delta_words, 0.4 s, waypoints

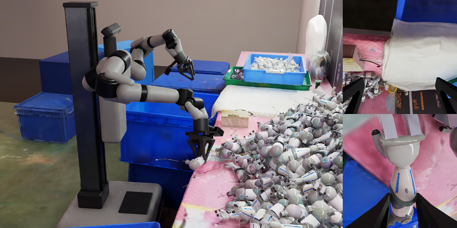R 107 601 1201, 2 91 -41, 70 -31 -65, 32. L 106 474 1864, 56 83 -5, 10 -1 99, 89. Camera 651, 0 34 94, 100 0 0

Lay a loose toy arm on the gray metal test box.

R right 6 up 80 away 63 tipnear 1 ccw 14 close 32
